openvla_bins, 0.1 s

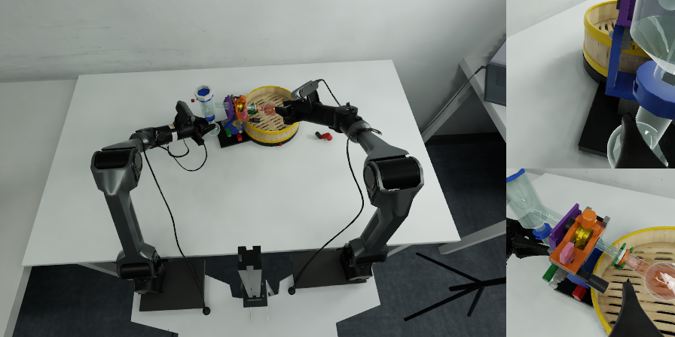R 94 -196 932, -70 -27 66, 68 -54 51, 35. L -151 -158 1032, 81 -28 52, 52 75 -40, 20. Camera 924, -1 -46 -89

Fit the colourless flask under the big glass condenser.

128 128 128 128 128 128 90 129 128 128 127 126 128 16
